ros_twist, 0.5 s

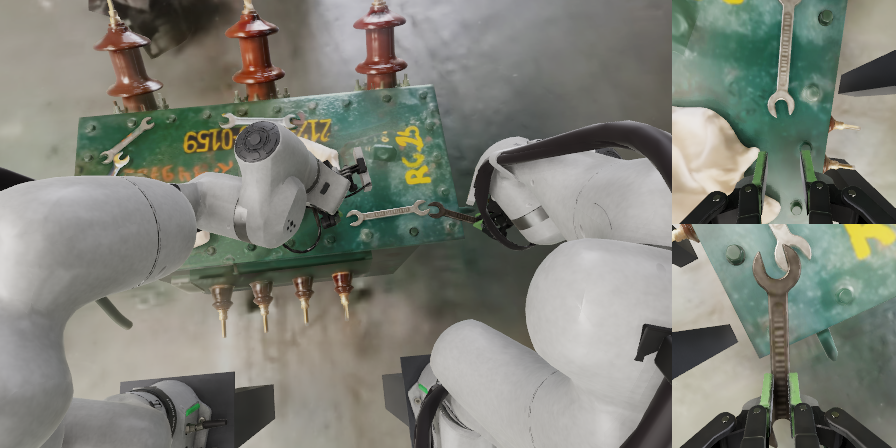R 350 -412 67, 9 24 -97, 93 -37 0, 17. L 390 -82 123, 6 -31 -95, -98 -19 0, 33. Camera 62 -59 966, 32 -3 -95, -8 -100 0

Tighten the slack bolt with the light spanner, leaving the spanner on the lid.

right_twist: {linear: {x: 0.076, y: 0.083, z: -0.007}, angular: {x: 0.01, y: 0.00, z: 0.26}}
right_gripper: {position: 0.000}
left_twist: {linear: {x: -0.016, y: 0.083, z: 0.048}, angular: {x: 0.04, y: 0.01, z: 0.06}}
left_gripper: {position: 0.033}
